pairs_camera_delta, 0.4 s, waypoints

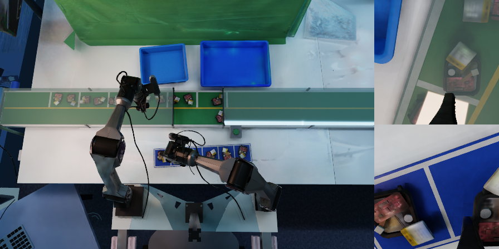R -38 152 1188, 5 25 97, 96 25 -12, 36. L -197 -105 1204, 2 19 98, 32 93 -19, 60. Camera 1231, -2 -24 -97

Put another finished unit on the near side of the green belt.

R: position x=-2 y=-3 z=-9 rotation rx=+0.2 ry=-0.3 rz=+0.4 grip=-29 | L: rotation rx=+0.1 ry=+0.0 rz=+0.1 grip=+1
